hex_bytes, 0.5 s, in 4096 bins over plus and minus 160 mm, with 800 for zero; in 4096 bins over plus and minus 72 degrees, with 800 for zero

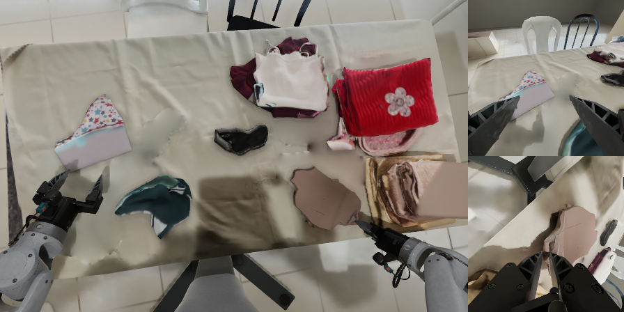R 444 845 -108, -42 83 37, -69 -56 46, 9. L -343 720 32, 12 59 80, 99 0 -15, 83. Camera 901, 6 99 12, 100 -6 0

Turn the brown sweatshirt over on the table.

7F9808803800800800A7A800800800800800800000
